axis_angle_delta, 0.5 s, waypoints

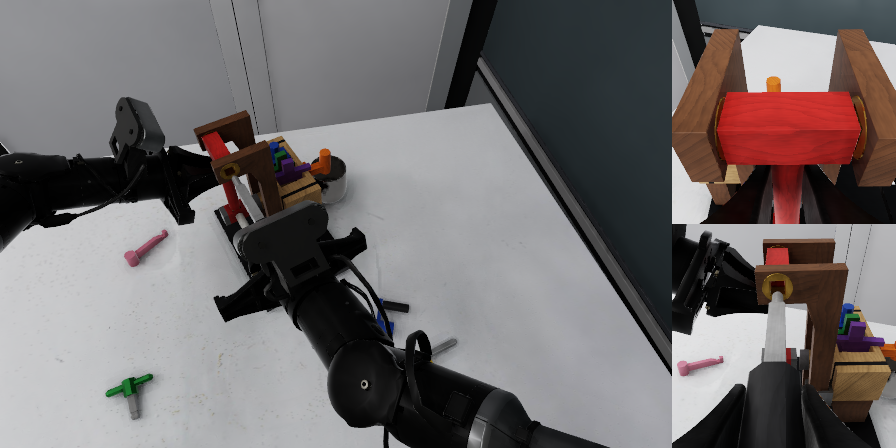R 350 -21 253, 88 34 -34, 36 -93 0, 26. L 502 47 217, 34 -86 -38, -93 -37 -1, 16. Camera 81 -54 646, 57 -9 -81, -16 -99 0

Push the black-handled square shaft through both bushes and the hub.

right position: 0.9 0.2 -0.1; rotation: -0.09 -0.71 0.70 0.5; gripper: 0.0
left position: -0.1 0.0 0.0; rotation: 0.00 0.32 -0.95 0.3; gripper: 0.0
